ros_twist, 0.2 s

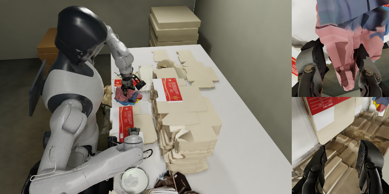R 280 -215 184, 5 81 -59, 3 59 81, 49. L 268 192 142, 4 -1 -100, -65 -76 -1, 45. Camera 254 -909 996, 9 77 -63, 99 -12 0

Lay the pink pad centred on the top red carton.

right_twist: {linear: {x: 0.000, y: 0.000, z: 0.000}, angular: {x: 0.00, y: 0.00, z: 0.00}}
right_gripper: {position: 0.050}
left_twist: {linear: {x: 0.002, y: -0.079, z: -0.007}, angular: {x: -0.02, y: 0.06, z: -0.16}}
left_gripper: {position: 0.002}
